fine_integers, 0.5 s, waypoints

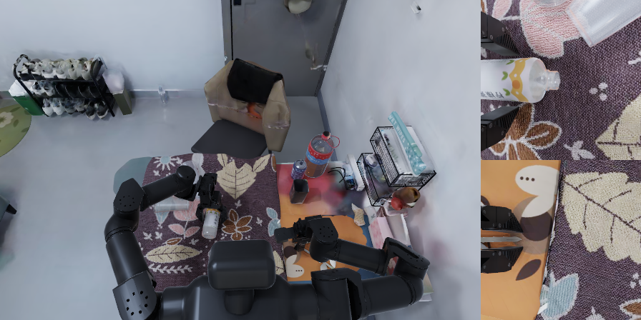R 285 -260 15, 0 0 -100, 99 15 0, 22. L 398 107 25, -26 4 -97, -14 -99 0, 81. Camera -90 5 1245, 55 -2 -83, -3 -100 1
28454,-26030,1521,-20401,-23839,35,2229,39787,10654,2514,-30871,2137,4046,8095

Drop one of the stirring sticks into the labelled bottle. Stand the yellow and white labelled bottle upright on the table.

28337,-26052,1074,-20382,-23817,55,2176,39785,10654,2511,-30866,2137,4050,8018
